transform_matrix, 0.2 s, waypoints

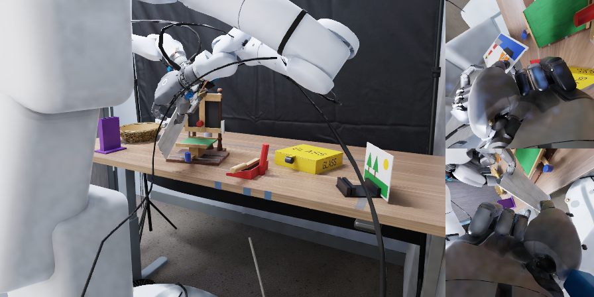R 249 25 182, 56 29 -78, 12 -96 -26, 27, tips -47 -147 235, -42 -180 234, -20 -146 137, 1 -147 132, 19 -153 122. L 344 45 194, -48 10 -87, 29 -92 -26, 0, tips -28 164 225, -28 171 226, -8 146 136, 12 148 131, 31 154 121. Camera -554 -615 336, 85 48 -23, 50 -87 1
right matrix: 0.820 0.121 0.560 0.249 -0.054 -0.957 0.286 0.025 0.570 -0.265 -0.778 0.182; gripper: 0.027; thumb: -0.047 -0.147 0.235; index: -0.042 -0.180 0.234; middle: -0.020 -0.146 0.137; ring: 0.001 -0.147 0.132; little: 0.019 -0.153 0.122
left matrix: 0.828 0.293 -0.477 0.344 0.381 -0.920 0.097 0.045 -0.411 -0.262 -0.873 0.194; gripper: 0.000; thumb: -0.028 0.164 0.225; index: -0.028 0.171 0.226; middle: -0.008 0.146 0.136; ring: 0.012 0.148 0.131; little: 0.031 0.154 0.121

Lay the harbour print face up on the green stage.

right matrix: 0.804 0.172 0.569 0.248 0.002 -0.958 0.288 -0.006 0.594 -0.231 -0.771 0.187; gripper: 0.035; thumb: -0.047 -0.146 0.235; index: -0.043 -0.181 0.235
left matrix: 0.736 0.323 -0.595 0.336 0.464 -0.880 0.097 0.069 -0.492 -0.348 -0.798 0.179
